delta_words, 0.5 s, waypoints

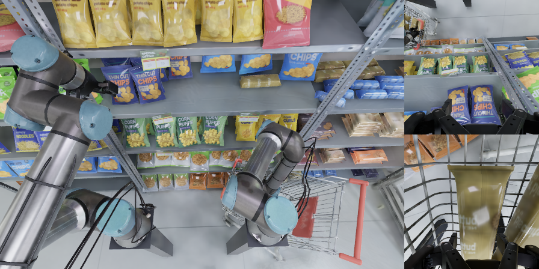R 276 1587 472, -31 87 -38, 92 16 -37, 71. L -343 569 521, 1 89 45, -100 1 1, 88. Camera 877, 1 85 53, 100 -1 0

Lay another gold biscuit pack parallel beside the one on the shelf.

R right 3 up 13 away 1 tipaway 0 close 1
